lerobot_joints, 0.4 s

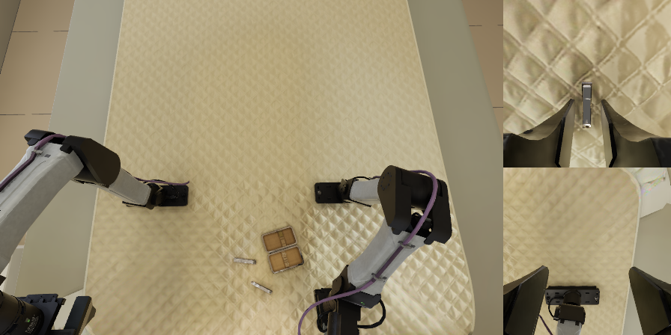R joints -11 85 110 -87 -4 -11, 273 -356 320, 47 -2 -88, 1 -100 2, 87. L joints -19 98 50 -15 -8 -15, 330 211 17, 47 -2 -88, -4 -100 0, 28. Camera 131 -2 852, -26 0 -97, 2 100 0
{"right_j1.pos": -10.8, "right_j2.pos": 85.2, "right_j3.pos": 110.3, "right_j4.pos": -87.2, "right_j5.pos": -4.3, "right_j6.pos": -10.7, "right_grip.pos": 100, "left_j1.pos": -19.1, "left_j2.pos": 98.0, "left_j3.pos": 49.8, "left_j4.pos": -15.1, "left_j5.pos": -7.9, "left_j6.pos": -15.1, "left_grip.pos": 32}

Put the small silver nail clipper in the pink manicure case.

{"right_j1.pos": -10.8, "right_j2.pos": 85.2, "right_j3.pos": 110.3, "right_j4.pos": -87.2, "right_j5.pos": -4.3, "right_j6.pos": -10.7, "right_grip.pos": 100, "left_j1.pos": -18.9, "left_j2.pos": 98.2, "left_j3.pos": 49.6, "left_j4.pos": -14.9, "left_j5.pos": -7.8, "left_j6.pos": -15.1, "left_grip.pos": 0}
